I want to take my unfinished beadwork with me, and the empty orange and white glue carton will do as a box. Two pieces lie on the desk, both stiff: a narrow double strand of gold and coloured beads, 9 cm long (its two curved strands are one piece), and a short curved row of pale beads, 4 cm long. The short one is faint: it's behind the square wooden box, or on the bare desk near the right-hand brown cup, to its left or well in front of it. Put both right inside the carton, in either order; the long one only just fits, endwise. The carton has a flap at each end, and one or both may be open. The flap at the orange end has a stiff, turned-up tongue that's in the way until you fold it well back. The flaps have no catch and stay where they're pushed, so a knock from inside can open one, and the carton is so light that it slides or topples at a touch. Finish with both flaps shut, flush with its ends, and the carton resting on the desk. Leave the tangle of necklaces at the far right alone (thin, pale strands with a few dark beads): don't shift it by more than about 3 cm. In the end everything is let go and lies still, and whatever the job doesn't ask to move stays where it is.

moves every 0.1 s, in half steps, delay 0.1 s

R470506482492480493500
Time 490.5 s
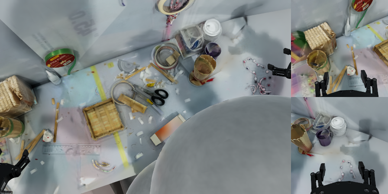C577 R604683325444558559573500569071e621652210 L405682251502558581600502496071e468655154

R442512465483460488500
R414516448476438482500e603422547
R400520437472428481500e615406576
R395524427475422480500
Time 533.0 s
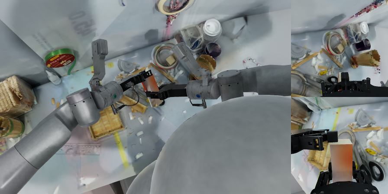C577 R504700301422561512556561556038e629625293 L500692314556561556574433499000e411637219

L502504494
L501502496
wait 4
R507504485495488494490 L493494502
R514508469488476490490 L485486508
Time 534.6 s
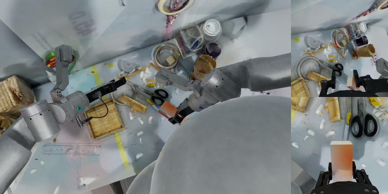C577 R526711281473596490549522584038e619624302 L477676302556562556574433500043e404619198

R521546465520486475490 L476482488502500501507
R512556474528496486490 L488492498
R508548475518500491490 L499496502
R504536474506498494490 L497496503
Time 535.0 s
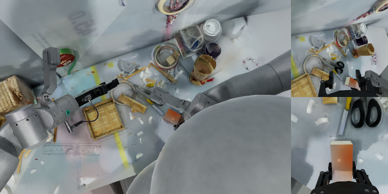C577 R530720276487599505547502589038e608630306 L475674300556561556574433499049e404615193

R500524492 L499498502
R502516494e485496508 L499498502
R501508498e489490509
hold
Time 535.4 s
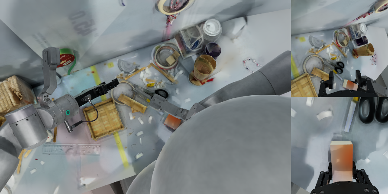C577 R530724276488599507546500589038e605632307 L475674300556561556574433499049e404615193

hold
hold
hold
R501502498500500500522
R501502498500500500522
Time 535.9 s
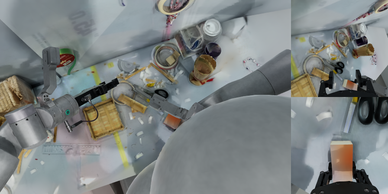C577 R530724276488599507546499589039e605632307 L474674300556561556574433499049e404615193

R501502498500500500520
R500500500500500500505
hold
hold
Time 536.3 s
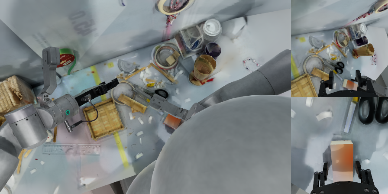C577 R530724275488599506546500589059e605630308 L474674300556561556574433499049e404615193

hold
R500484500496500501500
R498468499492500500500
R497450518480500496500
R497440530470500495500
R496436566460504494500
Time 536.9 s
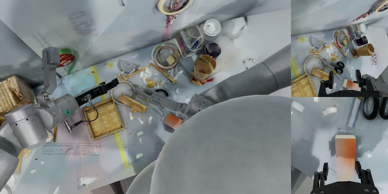C577 R531716275492599490545513588059e606625309 L474674300556561556574433499049e404615193

R501438578448504492500
R498448581458504493500e486438519
R497460564468504494500e473450521
R499478535485500495500
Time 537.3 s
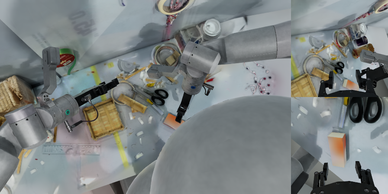C577 R531705286497590457548539579059e607616311 L474674300556561556574433499049e404615193

R498494518
hold
hold
hold
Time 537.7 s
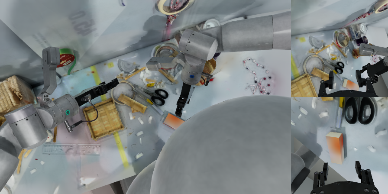C577 R531705288497590456548540578059e605613312 L474674300556561556574433499049e404615193

hold
hold
hold
hold
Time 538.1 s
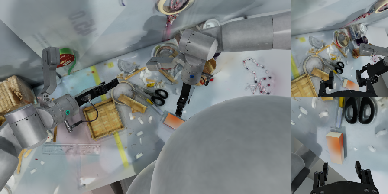C577 R531705288497590456548540578059e605613312 L474674300556561556574433499049e404615193

hold
hold
hold
hold
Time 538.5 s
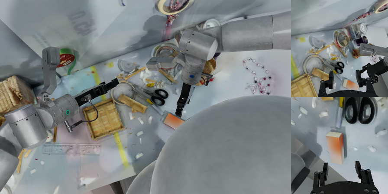C577 R531705288497590456548540578059e605613312 L474674300556561556574433499049e404615193

hold
hold
hold
hold
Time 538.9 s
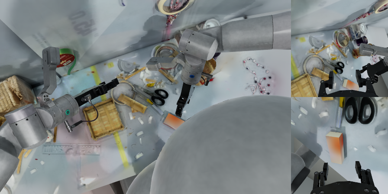C577 R531705288497590456548540578059e605613312 L474674300556561556574433499049e404615193

done
